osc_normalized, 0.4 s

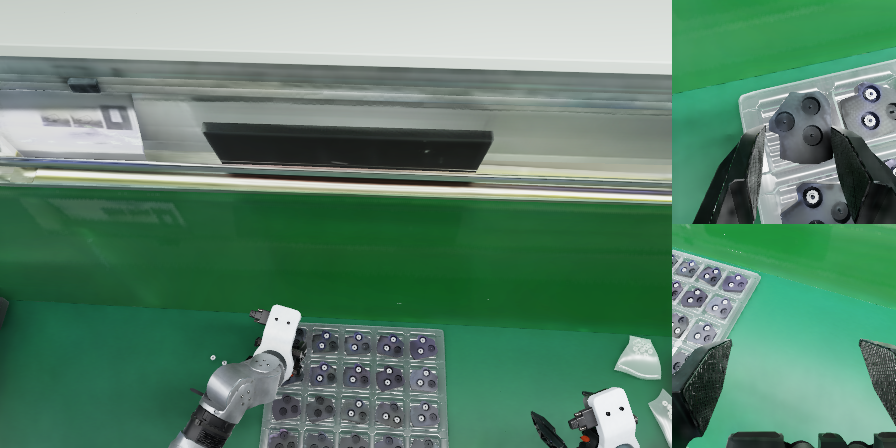R 229 -273 156, 72 35 -60, 38 -92 -8, 82. L 356 132 27, 61 -16 -77, -25 -97 1, 40. Camera 28 36 1013, 50 3 -87, 4 -100 -1

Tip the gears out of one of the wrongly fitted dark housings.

[0.000, 0.000, 0.000, 0.000, 0.000, 0.000, -1.00, -0.002, 0.002, -0.013, 0.000, 0.001, 0.001, -0.30]
